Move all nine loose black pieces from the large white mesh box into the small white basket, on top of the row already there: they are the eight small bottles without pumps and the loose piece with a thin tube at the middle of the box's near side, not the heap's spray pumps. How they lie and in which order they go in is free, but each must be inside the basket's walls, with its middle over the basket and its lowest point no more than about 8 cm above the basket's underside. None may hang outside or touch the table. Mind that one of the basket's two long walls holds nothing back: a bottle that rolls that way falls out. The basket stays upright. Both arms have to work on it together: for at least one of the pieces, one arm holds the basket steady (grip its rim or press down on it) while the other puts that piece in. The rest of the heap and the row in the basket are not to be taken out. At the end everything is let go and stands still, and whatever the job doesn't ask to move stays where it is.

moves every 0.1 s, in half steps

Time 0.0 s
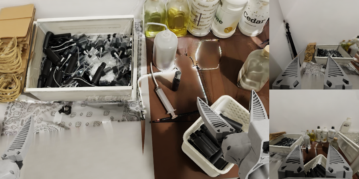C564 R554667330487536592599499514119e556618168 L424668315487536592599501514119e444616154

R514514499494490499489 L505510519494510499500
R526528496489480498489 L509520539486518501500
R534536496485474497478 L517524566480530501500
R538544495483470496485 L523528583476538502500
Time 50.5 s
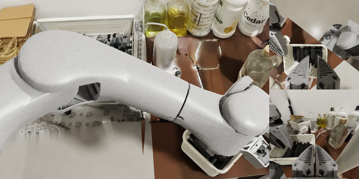C564 R581698329440552560573506568005e600638200 L554698308508599509429512431033e472580304

R499504496 L430418537500510502500
R499504496 L397438553501520506500
R499506496 L375468564501524506500
R500506498 L368486570501526506500
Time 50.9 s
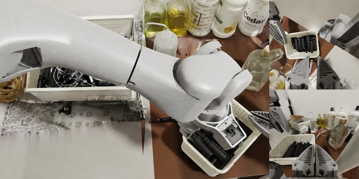C564 R581698329440552560573506568005e600638200 L535688317506600508420509441033e454568308

R499504496 L366496568499528506500e388442497
R499504496 L368494568499528504500e398442487
R500504498 L372490569501528504500
R499504496 L372490569501526504500
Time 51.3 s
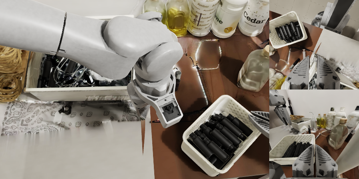C564 R581698329440552560573506568005e600638200 L508688329503600506409506459033e434559306

R499504496 L371492565499526504500
R499504496 L369492565499528504500
R500506498 L369496565501528506500
R500506498 L369500563499526506500e449486477
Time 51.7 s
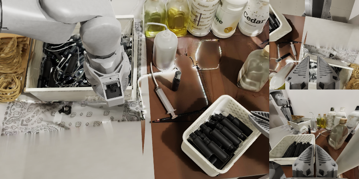C564 R581698329440552560573506568005e600638200 L482689342500600506402501478033e420557302

R499504496 L374508560499526504500e461496482
R499504496 L379514561501526504500
R499504496 L382528556499524504500
R499504496 L385538551497524505500
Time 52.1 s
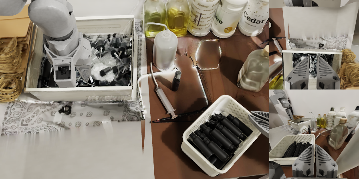C564 R581698329440552560573506568005e600638200 L458692355498600507400498496033e414559300

R499506496 L393544543497522505500
R499506496 L401544535497520505500e492546508
R500504498 L418538527497516503500e494542510
R500504498 L433536520494512501500
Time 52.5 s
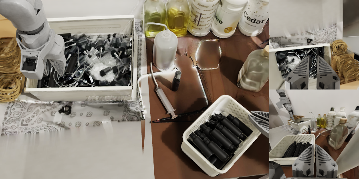C564 R581698329440552560573506568005e600638200 L440700363496600507401495510033e413566302

R499504496 L450526514497510503500
R499504496 L467520510499508502500
R499504496 L486510503
R499506496 L497504497
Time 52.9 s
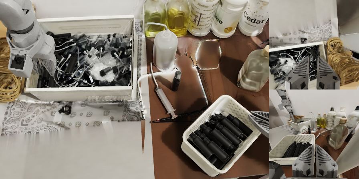C564 R581698329440552560573506568005e600638200 L433703366495600507401494514033e414569303

R500506498
R500504498
R499504496
R499504496
R499504496
R499506496
R500506498
R500504498
R499504496 L502520501500494500500
R499504496 L505540503500488500500
R499504496 L503562505500488500500
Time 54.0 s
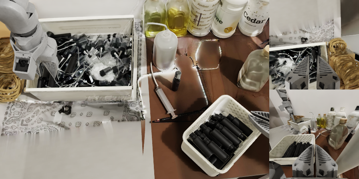C564 R581698329440552560573506568005e600638200 L434708366495600506401495510033e415572304

R499506496 L501572504498490500500
R499506496 L499564502
R500504498 L498550500
R499504496 L496538501e503528503
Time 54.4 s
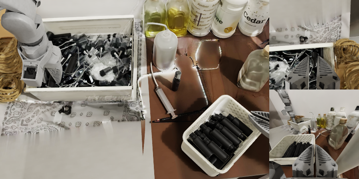C564 R581698329440552560573506568005e600638200 L434718366495600505400495507033e419579306

R499504496 L497530503
R499504496 L498520499500500500479
R499504496 L497508497500500500479
R499506496 L498502500500500500490
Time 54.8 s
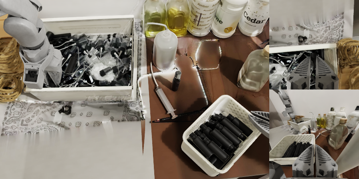C564 R581698329440552560573506568005e600638200 L434721366495600505400495507021e419582306

R501506498 L499500502500500500492
R500504498 L499500502502500500492
R499504496 L498502500500500500492
R499504496
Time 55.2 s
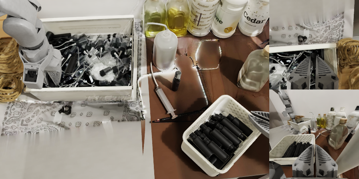C564 R581698329440552560573506568005e600638200 L434721366495600505400495506020e419582306

R499504496
R499504496
R499506496
R500506498
R500504498
R499504496
R499504496
R499504496 L502478500
R499504496 L501456498
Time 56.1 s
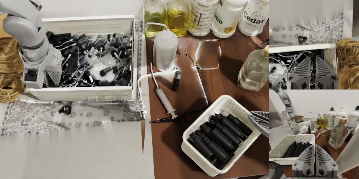C564 R581698329440552560573506568005e600638200 L434720366495600504400495507020e418580306

R499504496 L509420496
R500506498 L517396494502496500490
R501506498 L540384487503490497490
R499504496 L557382481503484495490
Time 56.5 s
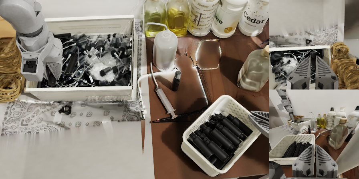C564 R581698329440552560573506568005e600638200 L441701361496600504400496502020e413569302

R499504496 L580398471503480495490e467446471
R499504496 L590414465505478497490e478452476
R499504496 L608446450503478495490
R499504496 L617466448503476495490
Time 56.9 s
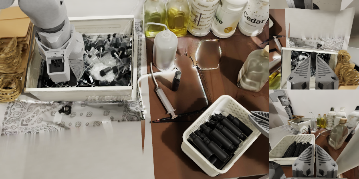C564 R581698329440552560573506568005e600638200 L460687352499600504401499487020e410561299

R499506496 L627482446503476493490
R500506498 L629492444501476494490
R499504496 L628498442501478496490e562480520
R499504496 L629502437501478496490e575480524
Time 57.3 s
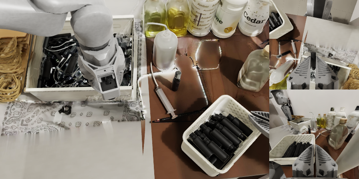C564 R581698329440552560573506568005e600638200 L487686341503600505405504470020e418558302

R499504496 L628498442501478498490
R499504496 L630496441501478496490
R499504496 L629502435501478496490
R500506498 L628504433501478496490
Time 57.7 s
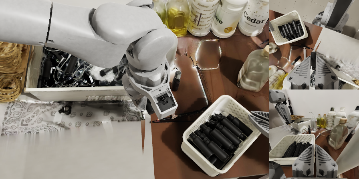C564 R581698329440552560573506568005e600638200 L513685330506600507411508455020e435558306

R500506498 L628506433499478496490
R499504496 L628506433499478496490
R499504496 L628506433501478496490e618524495
R499504496 L630506431501478496490e620528487
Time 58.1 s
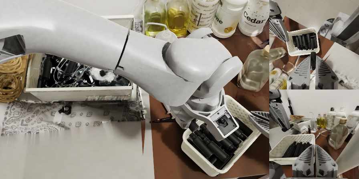C564 R581698329440552560573506568005e600638200 L539685318508599509420512441020e456564307

R499504496 L625510436499478496490
R500504498 L620518435499478494490
R500506498 L588546453499486496490
R499504496 L557572470498494500490
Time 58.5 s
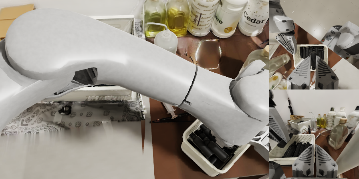C564 R581698329440552560573506568005e600638200 L559691309510599510428514431020e475572302

R499504496 L528572489
R499504496 L517558494
R499504496 L508544498e504542499
R499504496 L506536499e500540502
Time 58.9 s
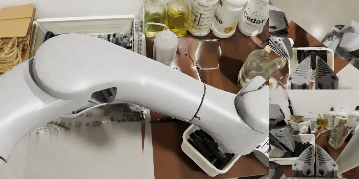C564 R581698329440552560573506568005e600638200 L562702309510599510429514431020e480580301

R500506498 L501522494498500499515
R500506498 L499508496500500500515
R499504496 L500500500500500500512
R499504496
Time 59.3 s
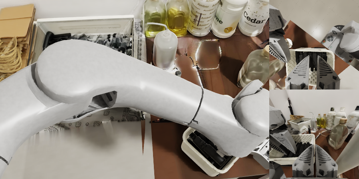C564 R581698329440552560573506568005e600638200 L562704308510599509429514431033e480583301

R499504496
R499504496
R500504498
R501506498
R499504496
R499504496
R499504496 L496476499
R499504496 L493454497
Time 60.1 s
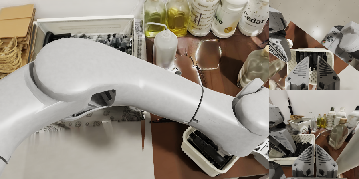C564 R581698329440552560573506568005e600638200 L562701308510599509428514431033e478581301

R499504496 L467430516502502501500
R499506496 L442416532502504501500
R499506496 L403440561505516503500
R500504498 L378470577506528507500
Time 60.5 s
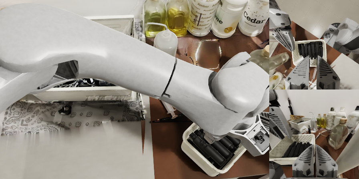C564 R581698329440552560573506568005e600638200 L549689314510599509422513438033e465571306

R500504498 L366488586506532509500
R499504496 L367492588508530506500
R499504496 L366494586507530504500
R499504496 L368492584505532505500
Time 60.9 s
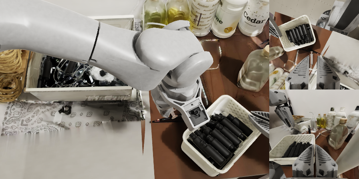C564 R581698329440552560573506568005e600638200 L523688331507599512410511458033e443562308

R499504496 L369492582505532505500e408458482
R499504496 L369492582506530507500e417464478
R499504496 L372490585508530506500
R500504498 L371494583507530504500
